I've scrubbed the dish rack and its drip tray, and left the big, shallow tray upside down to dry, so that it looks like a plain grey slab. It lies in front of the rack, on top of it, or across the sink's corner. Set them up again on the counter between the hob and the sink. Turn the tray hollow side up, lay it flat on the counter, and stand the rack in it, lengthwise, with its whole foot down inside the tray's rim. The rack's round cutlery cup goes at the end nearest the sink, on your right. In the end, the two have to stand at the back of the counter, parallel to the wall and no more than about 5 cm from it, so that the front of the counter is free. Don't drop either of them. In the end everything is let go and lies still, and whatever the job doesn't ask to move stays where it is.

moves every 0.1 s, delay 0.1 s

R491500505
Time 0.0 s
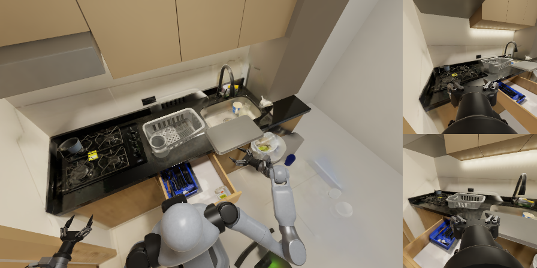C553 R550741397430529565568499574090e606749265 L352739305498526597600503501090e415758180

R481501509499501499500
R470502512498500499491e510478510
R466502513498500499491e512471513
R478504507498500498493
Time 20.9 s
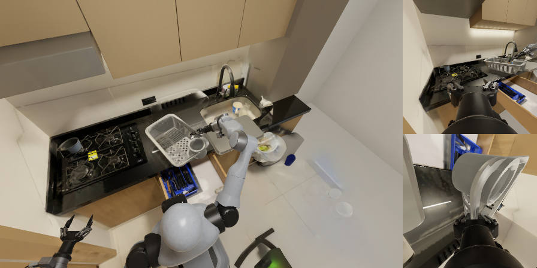C553 R480768453417555501454431444023e552681372 L352739305498526597600503501090e415758180

R483508500500484499490
R485509501500488499490
R488507500500491500490
R492508500500494500490
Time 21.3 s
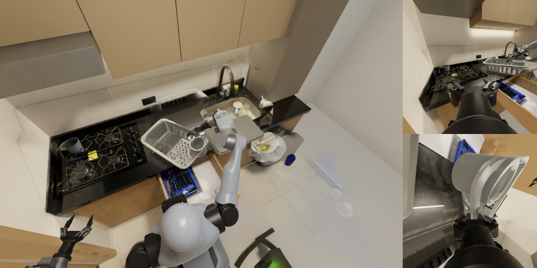C553 R474770452418555485465431436023e544690380 L352739305498526597600503501090e415758180

R494508500500496500490
R495507499499496500490
R495506499499497500490
R496505500e502508503
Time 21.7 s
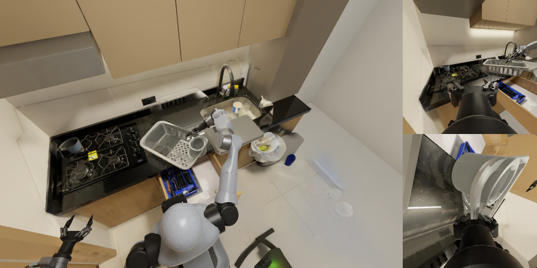C553 R473772452419555480469431434023e541695383 L352739305498526597600503501090e415758180

R497505499499499500490e504507502
R497505499499499500490
R496506499499498500490
R497504499
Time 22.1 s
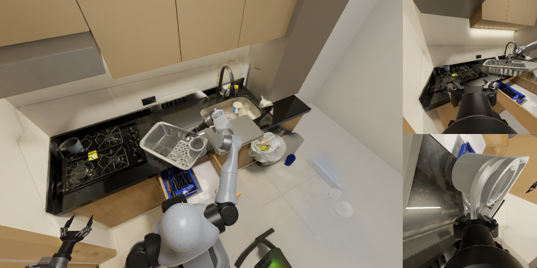C553 R472773452420555478471431434023e541697384 L352739305498526597600503501090e415758180

R498504499
R499503499
R499503499
R499503499
R499503499
R500503499
R500503499
R500502499
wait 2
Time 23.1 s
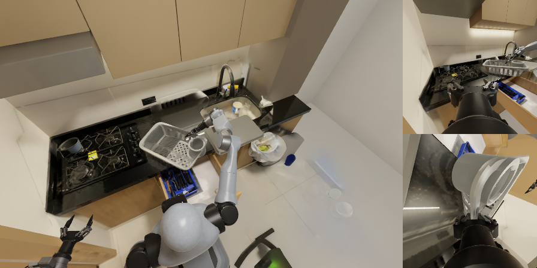C553 R471774452419555478471431434023e540698384 L352739305498526597600503501090e415758180

hold
R501501500500500499526
R501501500500500499526
R500500500501500500522
R501500501501501500507
hold
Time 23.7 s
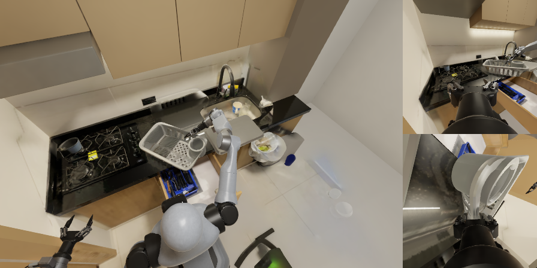C553 R471774451420556478471431434047e540697384 L352739305498526597600503501090e415758180

hold
hold
hold
R508495502
R515489504
